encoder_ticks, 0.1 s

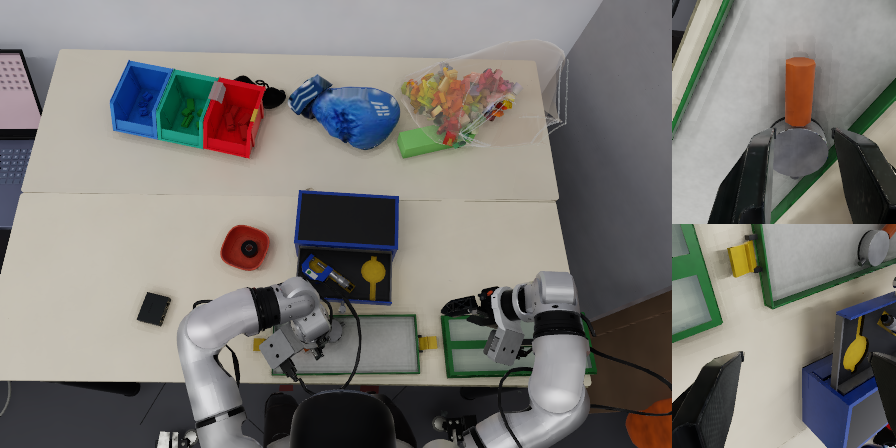R joints -109 -79 112 31 -71 -83 -45, 253 -205 142, 0 58 -82, 6 81 58, 63. L joints -101 40 -90 -2 40 -70 -44, 219 51 60, 0 -1 -100, 83 56 0, 28. Camera 63 20 1018, 37 0 -93, 3 -100 2
808,1147,3324,2399,1244,1103,1538,63,900,2504,1019,2021,2500,1250,1551,28

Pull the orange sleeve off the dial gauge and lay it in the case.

808,1147,3324,2399,1244,1103,1538,65,927,2495,1022,2025,2528,1257,1553,27
